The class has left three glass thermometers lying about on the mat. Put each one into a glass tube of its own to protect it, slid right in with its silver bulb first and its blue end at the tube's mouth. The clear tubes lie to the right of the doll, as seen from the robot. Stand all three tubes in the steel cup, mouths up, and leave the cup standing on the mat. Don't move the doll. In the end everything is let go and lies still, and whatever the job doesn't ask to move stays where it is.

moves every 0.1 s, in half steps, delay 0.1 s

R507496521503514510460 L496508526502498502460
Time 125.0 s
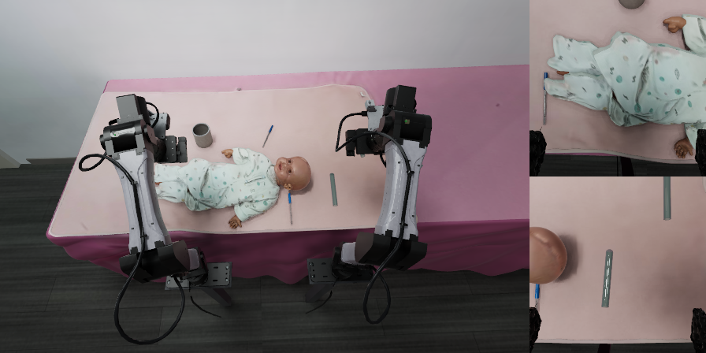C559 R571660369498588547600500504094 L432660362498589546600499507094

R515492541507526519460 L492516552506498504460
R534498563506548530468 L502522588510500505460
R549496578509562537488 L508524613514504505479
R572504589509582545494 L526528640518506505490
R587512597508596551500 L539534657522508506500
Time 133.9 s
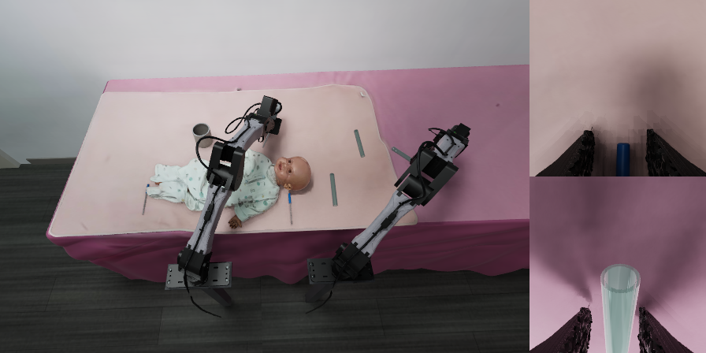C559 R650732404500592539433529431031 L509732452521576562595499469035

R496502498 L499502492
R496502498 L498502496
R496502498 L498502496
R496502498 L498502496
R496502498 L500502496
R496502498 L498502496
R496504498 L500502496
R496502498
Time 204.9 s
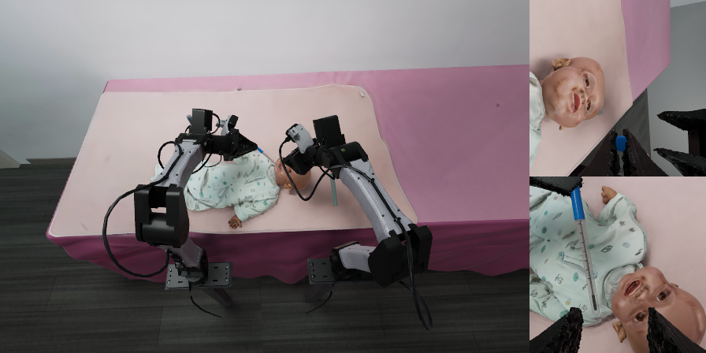C559 R524681374451575544574510566042 L496679384587542526547413484007

R664624484421580454500 L525350490599486543500
R666630474422580448500 L525330484603482540500
R659628463423574452500 L518326473602478531500
R649620459425570456500 L508326467598476525500
R621604461434558469500 L496352468583478518500
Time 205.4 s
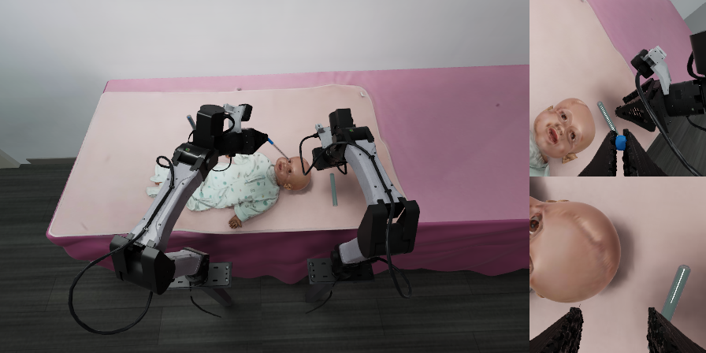C559 R549697377484594529597509524042 L503654373578539549562442447007

R597590461443548480500 L490372469571482511500
R567568459455532489500 L489412487548486505500
R547552455461518491500 L492444497530490502500
R527538454466508494500 L493464512520490501500
R517530453470504494500 L495472518516492501500
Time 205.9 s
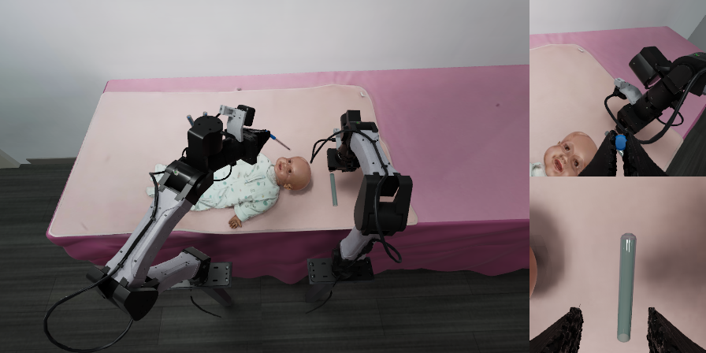C559 R563709379497599514600504498042 L504638364574526562567463436007

R513528453472502494500 L497472516516494501500
R513528453472502494500 L497472516514494499500
R513528453472502496500 L497472516514496499500
R513528453472502496500 L499472514514496499500
R511526455472502496500 L499474512512496499500
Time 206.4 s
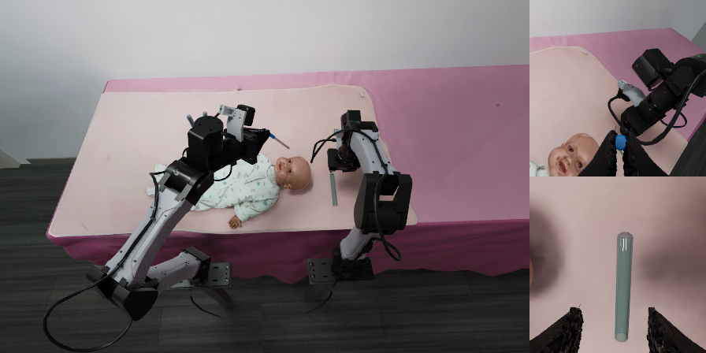C559 R564709378497599512600503498042 L503638364573526563568464436007

R507520460478502496500 L499478510510498499500
R502510470484500499500 L499482508506498498500
R499504480492500499500 L502488504
R499504488 L502494504
R498504494 L502502504
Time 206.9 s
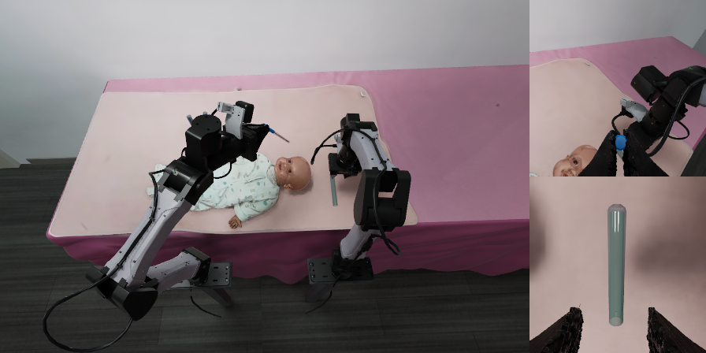C559 R565712374499600502600501497042 L503634366572521566569468435007

R498502496 L502508502
R498502496 L502506500
R498502496 L502504500
R498504498
hold
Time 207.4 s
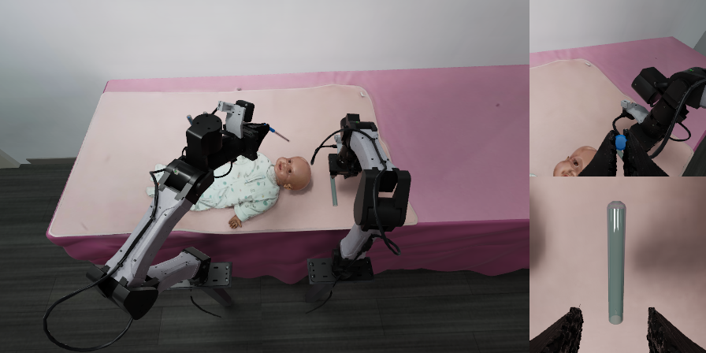C559 R565712373499600502600501497042 L503634366572522566569468435007

hold
hold
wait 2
R499518514506500500500
R500538524512500501500
R500560526514500501500
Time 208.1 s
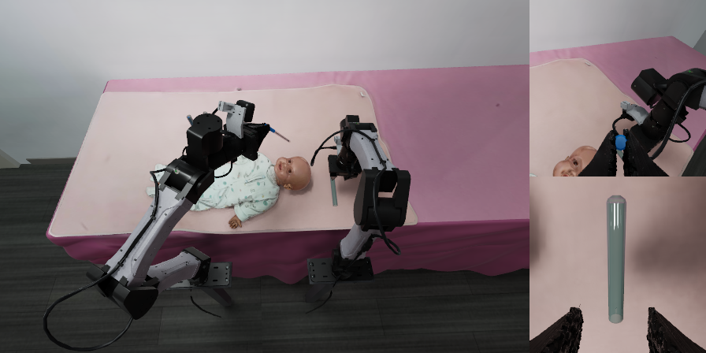C559 R565715372499600500600501497042 L503635366572522566569468435007

R500570530516500499500
R498574526514498501500
R499576520512498501500
R499566514510498501500
R497554512508498501500
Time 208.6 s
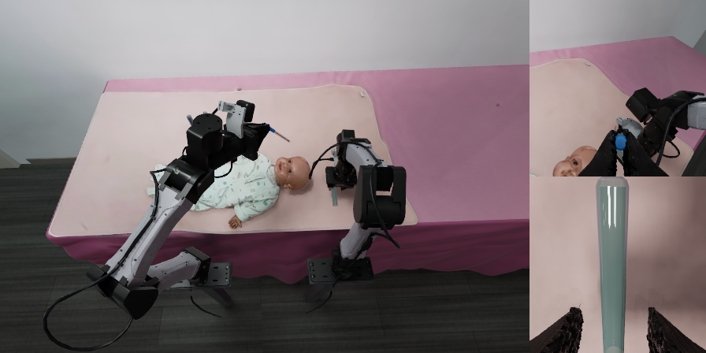C559 R565729369500600499600500496042 L503635366572522566569468435007

R497534516506498500500
R497524516
R497510516504500502500
R499502514
R497502514
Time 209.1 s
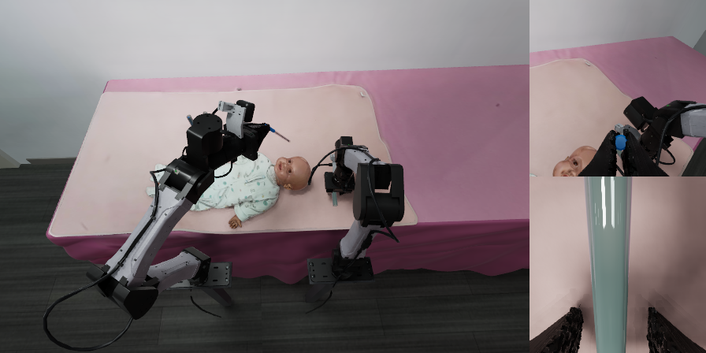C559 R565733368500600500600500496042 L503635366572522566569468435007

R497502516
R497502516
R497502516
R497502516
R497502516
R497500514
R499500512
R499500512
R499500510
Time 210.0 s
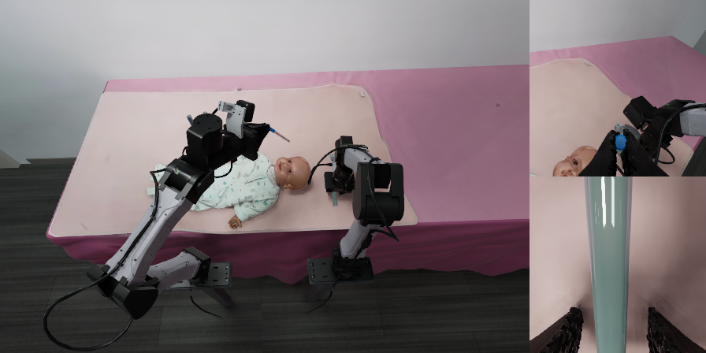C559 R565733368500600499600500496042 L503635366572522566569467435007

R499502510
R499502508
R499500508
R499500508
R499500508
R499502508
R500500506
R500500506
R500500506
R500500506
R500500506
R492492497500500504494
R487484487499502508494
R487484485497502508487
R489484481495502508487
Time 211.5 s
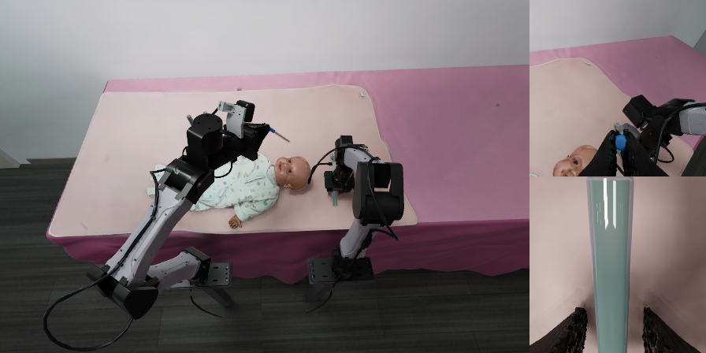C559 R565733369499600500600501496032 L503635366572522566569467435007

R491474489499502508487
R494464496500502506487
R493450487498504506488
R494436477494504506490
R485420463487512511494 L498500500
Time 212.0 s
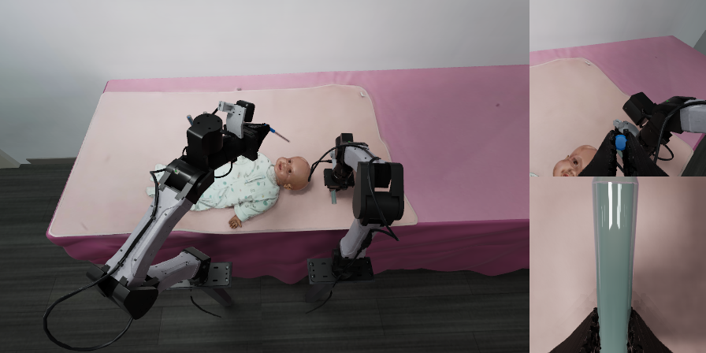C559 R564731371496600502600504496017 L503635366572522566569467435007

R477402454485518517494
R459384457486532529494 L498508502
R443374458485546541504 L498514502498498500500
R422382466476562556500 L491512507500496500500
R410390473465574568500 L485510513502494498500
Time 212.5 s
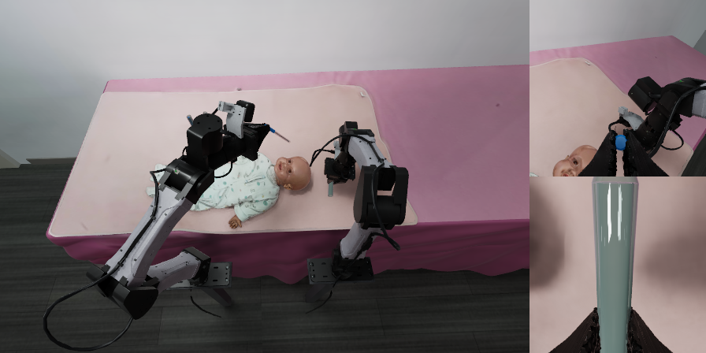C559 R557715373479598501595520478017 L503635366572522566569467435007

R402384491462578577500 L487512515504494500500
R399380505460580585500 L493512516508496501500
R401378517457576591500 L495516516508496501500
R404372525457570595500 L497516516508496499500
R411374534459558599500 L493518514506496500500
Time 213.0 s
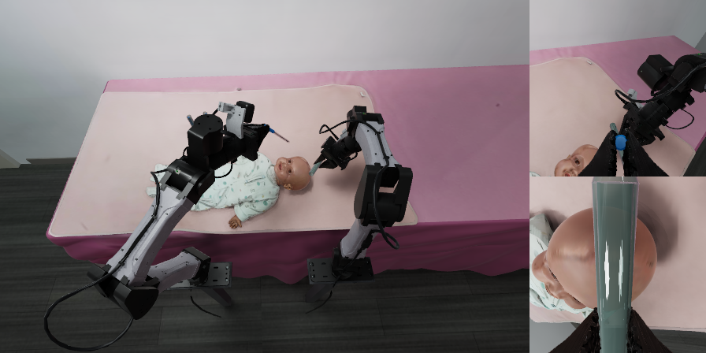C559 R542696382439578509558552437017 L503637367572523566569467436007

R421376540463548600500 L491516511506496500500
R422400518455536595500 L488510503502498502500
R422420500449524589500 L484504495496498506500
R431420481463510570500 L487496491
R444422468472502552500 L487486489500500504500
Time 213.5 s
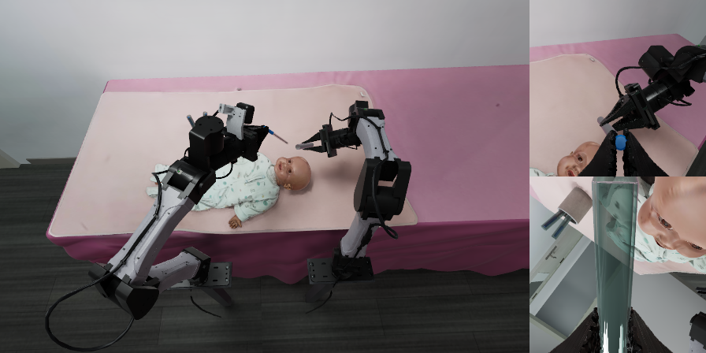C559 R530683388410543513513553416017 L502638367571525566570467437007

R452432464485498535500 L490486493
R463444463492496524500 L492494495
R478462468495498516500 L496492496506502500500
R492472475495500510500 L500484496508502499500
R494472475495500508500 L500484496508502499500
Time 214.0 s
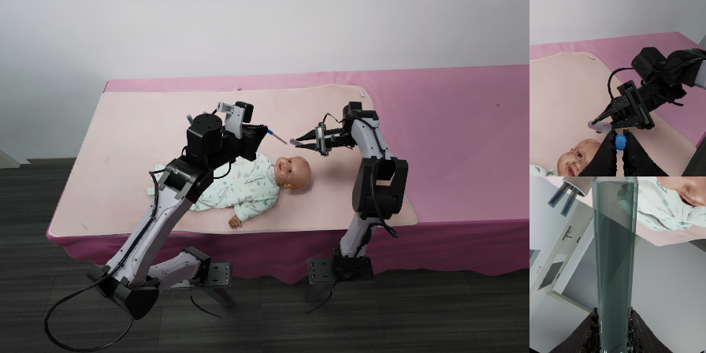C559 R525680387407534510508548412017 L502637367571525566570467437007

R494472473497500508500 L498484496508502499500
R494472473497498508500 L496484498508500499500
R494472473497498508500 L496484498508500499500
R494472475499498508500 L496484498508500499500
R494472475499498508500 L496484498508500499500
R494472475500498506500 L496484498508500499500
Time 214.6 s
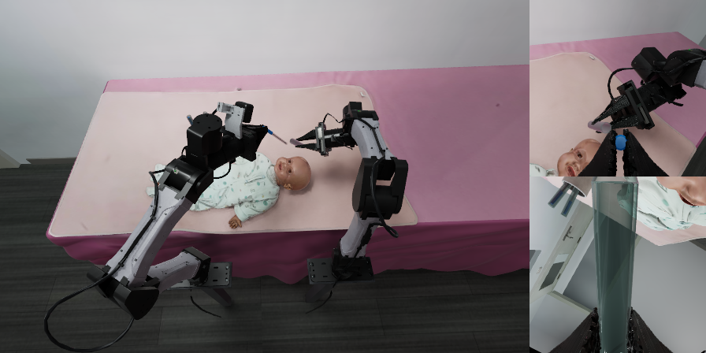C559 R525679387406533510508547412017 L502637367571525566570467437007

R496476478 L498484498508502499500
R497482482 L498484498508502499500
R497494488 L500486498506502498500
R498502494 L500490498
R500504498 L500494498
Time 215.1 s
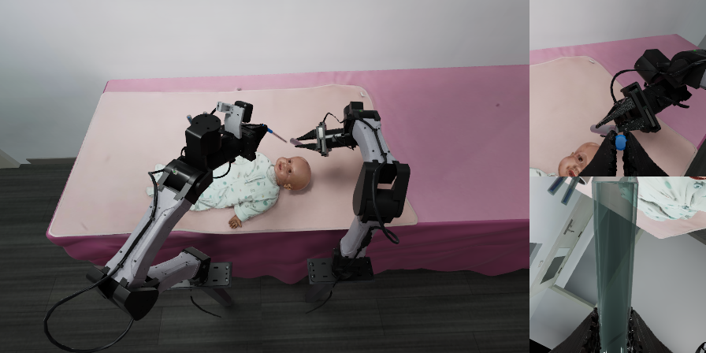C559 R524676384405531509507548412017 L502635366571523567570468436007

hold
hold
hold
hold
R494492504504498500500
R488484505506496500500
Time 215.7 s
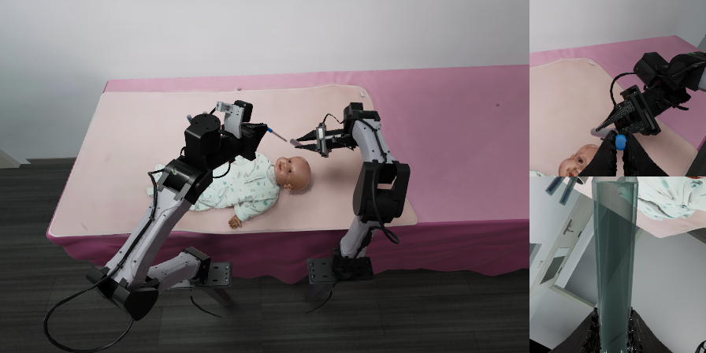C559 R524676384405531509507547412017 L502635366571523567570469436007

R477472508512494499500
R469458510518490499500
R475460508516492499500
R484470505512496499500
R492488497
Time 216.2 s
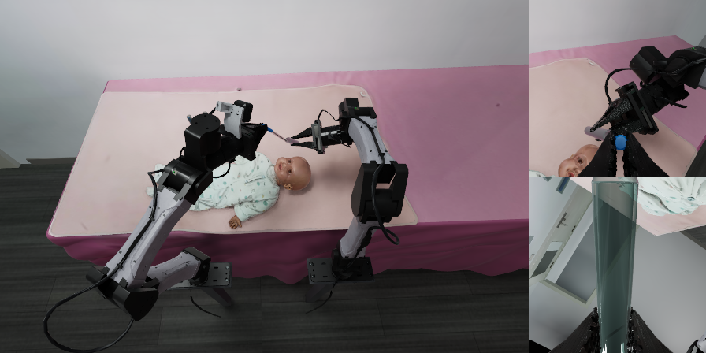C559 R520673384405531506511552415017 L502635366571522567570469436007

R495492492502500500500
R494494494
R496500498
R496502502
R496500502
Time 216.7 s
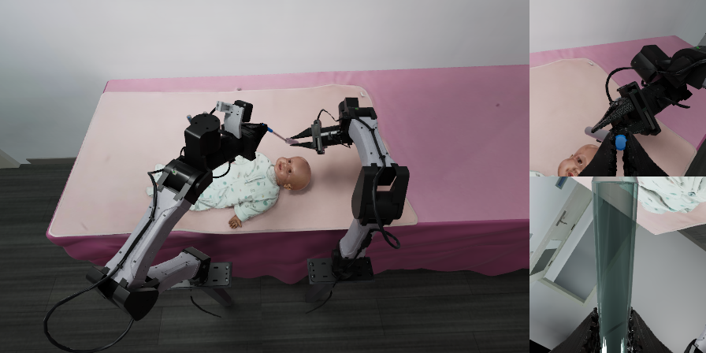C559 R520672382405531506512552416017 L502635366571522566570469436007

R496500502
R496500502
R498500504
R498498504
R500498504
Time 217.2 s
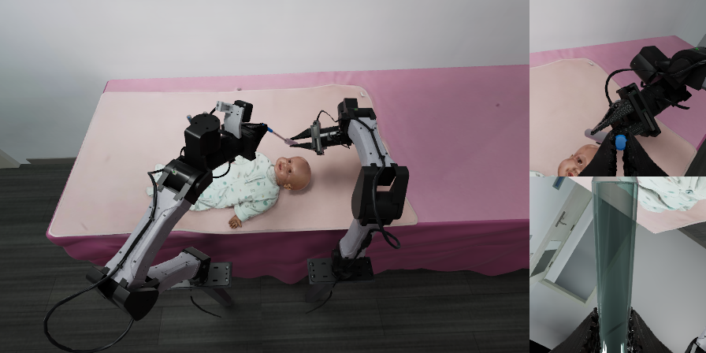C559 R520672382405531506511551415017 L502635366571522566570469436007

hold
hold
hold
hold
hold
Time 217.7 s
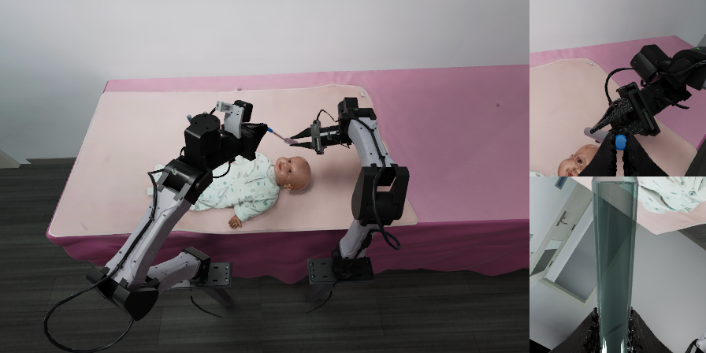C559 R520672382405531506511552415017 L502635366571522566570469436007

R500498498
R500494498502498500500
R499486492506498500500
R499480488508498501500
R497474484510498499500
R495472482510498499500
R495478484502502496500
R497486488494506494500
R503496490479516486500
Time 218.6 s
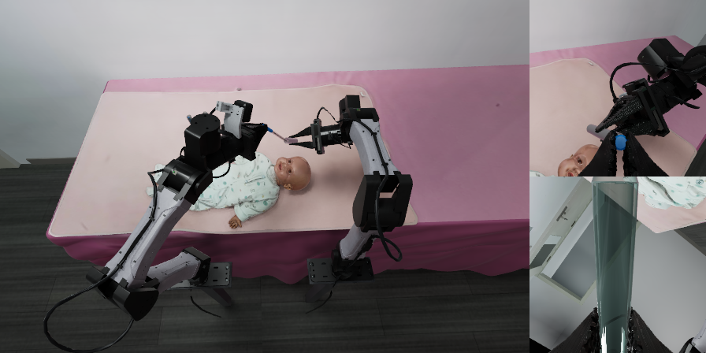C559 R518666379405531508512556418017 L502634366572522566569468435007

R507504492467526480500 L498504502
R507500488460534475500 L500506504
R505498486456538473500 L500506504
R499488484458538475500 L500506502
R495480484462536477500 L500506504
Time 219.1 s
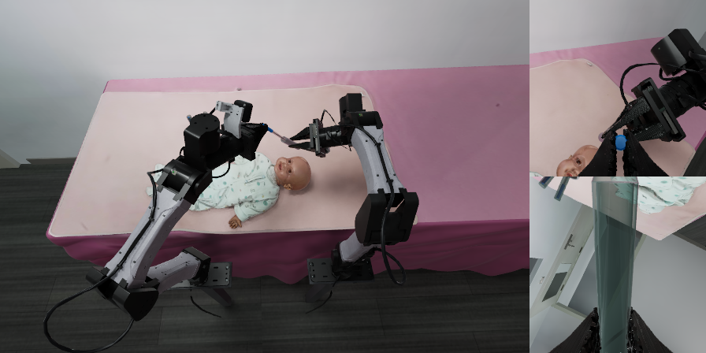C559 R518663374411543514503537407017 L502634366572522566569468435007

R485466485471528482500 L500506504
R475448486481520485500 L500504502
R469438488491512489500
R469436486496506494500
R481454491498506494500
